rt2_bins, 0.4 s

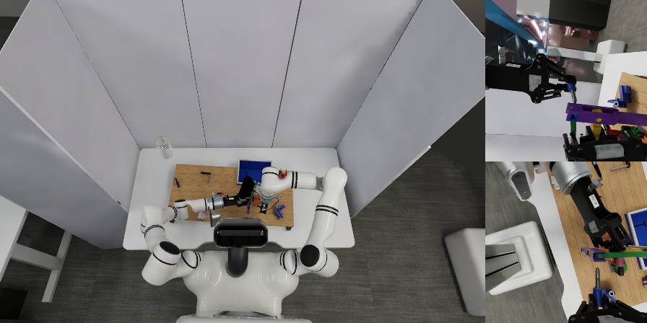R 276 -112 294, 3 -3 -100, 95 -30 4, 13. L 338 -55 251, 18 -98 -10, -16 7 -98, 12. Camera -162 13 1510, 48 -2 -87, -1 -100 2

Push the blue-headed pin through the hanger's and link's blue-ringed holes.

0 129 132 129 128 128 125 255 128 128 128 128 128 128 255
